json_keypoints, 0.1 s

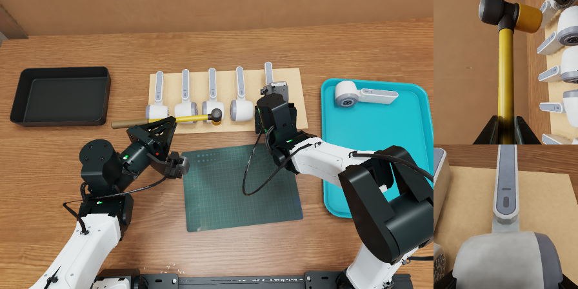R 453 -101 54, 79 -5 -61, 1 -100 9, 51. L 344 149 194, 78 -60 -19, -23 -1 -97, 13. Camera 65 39 801, 35 2 -94, -1 -100 -2
{"right": {"points": [357.7, -94.8, 127.7, 452.4, -65.8, 51.2, 452.7, -136.6, 57.8]}, "left": {"points": [250.7, 220.7, 216.5, 340.6, 149.1, 178.4, 348.3, 149.3, 210.2]}}

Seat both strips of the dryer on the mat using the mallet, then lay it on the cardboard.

{"right": {"points": [359.5, -92.9, 116.1, 450.7, -65.8, 37.1, 452.8, -125.5, 41.7]}, "left": {"points": [250.7, 220.7, 216.5, 341.9, 149.0, 184.5, 346.6, 149.1, 204.0]}}
